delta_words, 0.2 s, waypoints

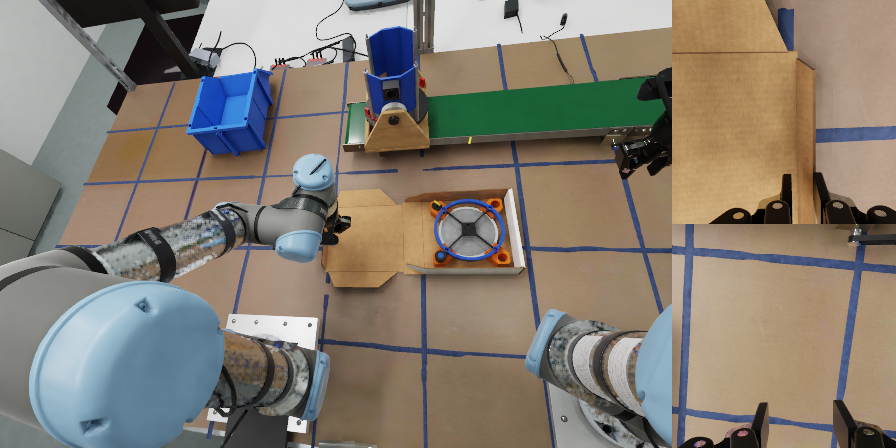R 457 681 378, 0 100 0, 100 0 3, 47. L -208 819 364, -17 99 0, -98 -17 6, 18. Camera 859, -20 89 42, 98 22 0

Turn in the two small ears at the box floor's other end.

R right 0 open 1 L up 24 away 1 tipright 3 close 1
